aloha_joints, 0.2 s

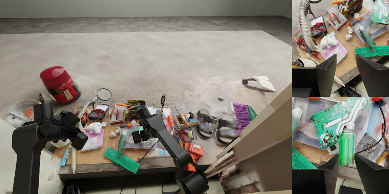R joints 25 93 81 -64 5 10, 318 -101 150, 26 2 -97, 24 -97 4, 25. L joints 13 75 94 -80 19 44, 282 237 300, 52 -22 -83, -56 -82 -14, 33. Camera -47 -62 858, 70 -4 -72, -5 -100 0
[0.230, 1.314, 1.642, -1.394, 0.334, 0.776, 0.38, 0.433, 1.623, 1.410, -1.113, 0.086, 0.171, 0.29]

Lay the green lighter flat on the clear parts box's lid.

[0.230, 1.314, 1.642, -1.394, 0.334, 0.776, 0.39, 0.577, 1.647, 1.377, -1.053, 0.162, 0.410, 0.23]
